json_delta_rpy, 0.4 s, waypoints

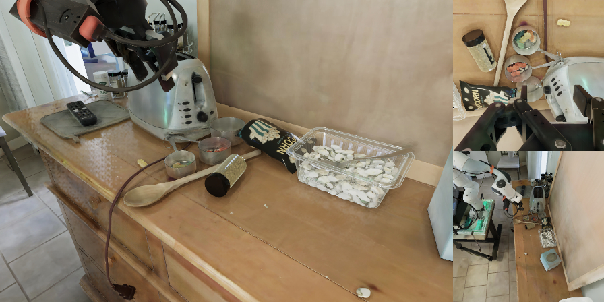R 496 -130 196, 39 20 -90, -20 97 13, 60. Camera 274 -576 328, 56 67 -49, 76 -65 -2

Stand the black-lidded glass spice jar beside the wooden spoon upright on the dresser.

{"arm": {"position": {"x": 46.1, "y": -107.4, "z": -103.7}, "rotation": {"roll": -2.8, "pitch": -21.1, "yaw": 9.4}, "grip": 0.68}}
